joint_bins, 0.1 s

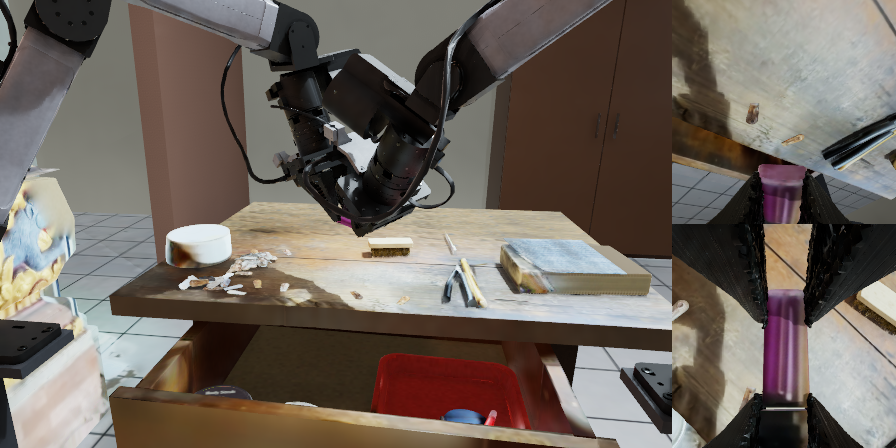R joints 72 100 63 -20 29 18, 206 -26 103, 61 31 -73, 64 -74 22, 22. L joints -52 120 103 -60 17 -94, 246 11 110, -10 -34 -93, 66 -73 20, 21. Camera -409 -67 287, 95 12 -29, 13 -99 0

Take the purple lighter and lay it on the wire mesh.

128 128 128 128 128 128 28 128 128 128 128 128 128 32
